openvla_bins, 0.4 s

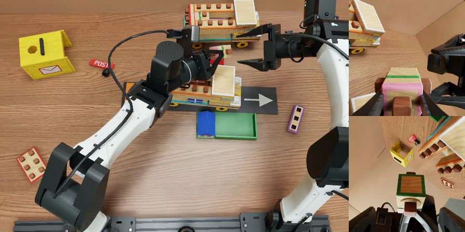R 171 -170 740, -86 -5 51, 12 95 29, 61. L 105 -159 752, 76 -47 45, 57 14 -81, 31. Camera 908, 1 -34 -94

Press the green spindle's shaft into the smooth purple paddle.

128 127 127 129 129 128 166 128 128 128 128 128 128 48
